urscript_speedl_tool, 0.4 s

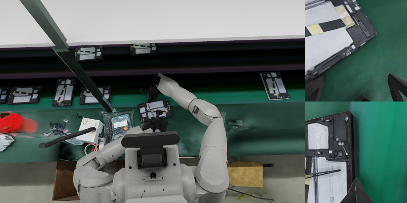R -44 1268 524, -32 85 -41, -17 37 91, 0. L 57 1261 348, 49 76 42, 86 -34 -38, 88. Camera 1296, -1 93 38, 100 2 0

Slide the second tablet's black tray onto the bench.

speedl(in_tool([-0.003, -0.026, 0.010, 0.00, -0.02, -0.04]), a=5) # right
rq_move(255) # right
speedl(in_tool([-0.020, 0.015, -0.008, -0.02, -0.03, 0.04]), a=5) # left
rq_move(5) # left
